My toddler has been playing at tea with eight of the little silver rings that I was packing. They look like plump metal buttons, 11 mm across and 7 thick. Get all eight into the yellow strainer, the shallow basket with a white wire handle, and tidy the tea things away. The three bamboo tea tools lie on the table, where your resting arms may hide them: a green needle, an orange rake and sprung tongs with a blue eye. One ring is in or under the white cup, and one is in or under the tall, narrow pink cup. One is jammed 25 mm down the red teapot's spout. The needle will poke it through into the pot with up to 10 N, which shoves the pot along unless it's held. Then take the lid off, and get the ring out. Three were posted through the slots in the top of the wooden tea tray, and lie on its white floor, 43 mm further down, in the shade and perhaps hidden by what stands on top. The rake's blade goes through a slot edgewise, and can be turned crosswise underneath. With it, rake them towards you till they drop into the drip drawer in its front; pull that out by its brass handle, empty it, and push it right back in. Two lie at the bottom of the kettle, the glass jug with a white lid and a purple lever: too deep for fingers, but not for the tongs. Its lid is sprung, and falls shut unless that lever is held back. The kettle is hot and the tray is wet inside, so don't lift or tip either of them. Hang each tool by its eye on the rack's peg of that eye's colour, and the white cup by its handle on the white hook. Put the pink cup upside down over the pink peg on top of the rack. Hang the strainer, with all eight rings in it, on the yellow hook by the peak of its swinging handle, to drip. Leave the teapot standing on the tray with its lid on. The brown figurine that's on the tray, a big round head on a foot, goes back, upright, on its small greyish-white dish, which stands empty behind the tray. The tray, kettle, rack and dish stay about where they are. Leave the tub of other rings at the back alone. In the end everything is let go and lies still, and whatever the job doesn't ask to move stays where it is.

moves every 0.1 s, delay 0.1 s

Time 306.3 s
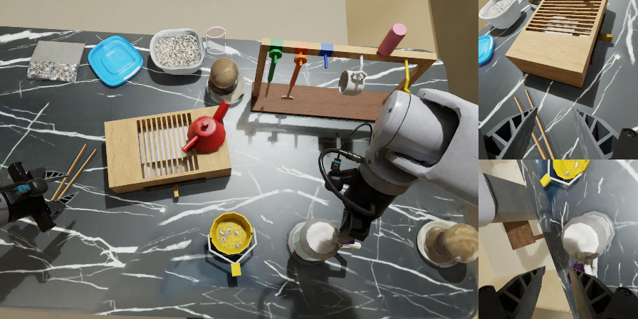C573 R549666264483588455540548578026e599567241 L414692296543578545550521416040e374594206

R503500501 L477515497498482492500
L477516496498483493500
L478517497498483493500
Re490489503 L479517497498483492500
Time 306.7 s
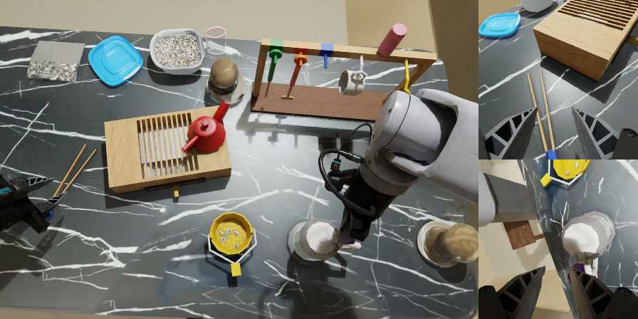C573 R549666264483588455539548578026e595563242 L404698296539574556575510434040e374594206

Re488487504 L487511498499491496500
R502500501 L490511499499493497500
L491511502500491495500
L491511499499493497500
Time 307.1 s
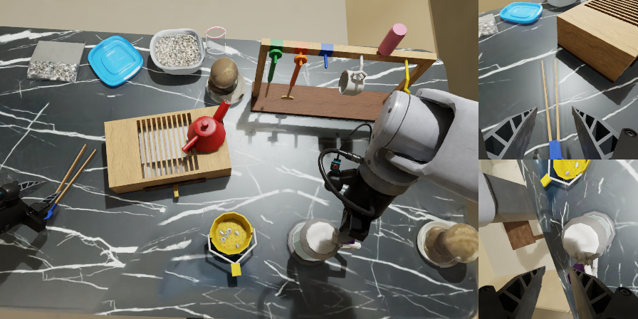C573 R549666264483588455539548578026e593560243 L399702297535571561585503447040e374595208

Re493493502 L496510501499497499500
Re491491502 L500509504
R502499501 L501508504
L500507503
